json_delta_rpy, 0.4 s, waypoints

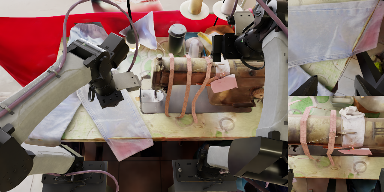R 275 -260 360, 43 3 -90, 2 -100 -2, 90. L 202 88 234, 10 -7 -99, -92 -39 -7, 38. Camera -116 -2 835, 48 -2 -88, -2 -100 1

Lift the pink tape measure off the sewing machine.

{"left": {"position": {"x": -10.8, "y": -52.2, "z": -39.3}, "rotation": {"roll": 4.2, "pitch": 5.2, "yaw": -19.1}, "grip": 0.26}}
